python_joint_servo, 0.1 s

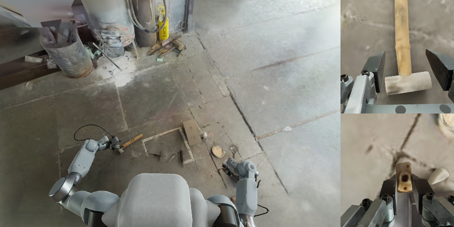R joints -86 60 50 96 -40 -21 -77, 250 -429 117, 11 14 -98, 78 -62 0, 19. L joints 48 -37 8 -57 -18 1 47, 446 383 86, 32 -45 -83, -82 -57 0, 52. Camera 51 -34 1462, 44 2 -90, 2 -100 -1
right.servo_j([-1.495, 1.047, 0.873, 1.670, -0.700, -0.375, -1.336])
right.gripper.move(0.019)
left.servo_j([0.835, -0.653, 0.143, -1.003, -0.313, 0.013, 0.822])
left.gripper.move(0.052)

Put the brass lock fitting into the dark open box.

right.servo_j([-1.498, 0.955, 0.861, 1.593, -0.606, -0.331, -1.287])
right.gripper.move(0.007)
left.gripper.move(0.053)
